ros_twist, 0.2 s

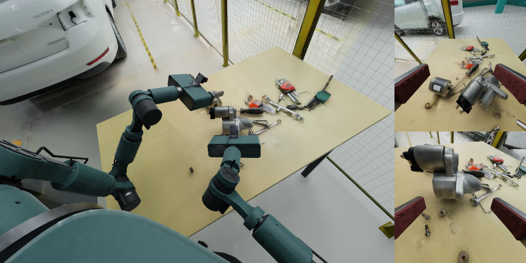R 600 141 109, 79 20 -58, 32 -94 11, 86. L 690 269 230, 82 -40 -41, -47 -88 -8, 86. Base. Head 29 56. Camera 249 29 650, 46 38 -80, 45 -88 -16

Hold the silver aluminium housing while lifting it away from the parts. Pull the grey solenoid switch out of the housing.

right_twist: {linear: {x: 0.000, y: 0.000, z: 0.000}, angular: {x: 0.00, y: 0.00, z: 0.00}}
right_gripper: {position: 0.086}
left_twist: {linear: {x: 0.042, y: -0.102, z: -0.201}, angular: {x: 0.70, y: 0.53, z: -0.88}}
left_gripper: {position: 0.086}
cmd_vel: {linear: {x: 0.000, y: 0.000}, angular: {z: 0.00}}
head: {pan: 0.00, tilt: 0.00}
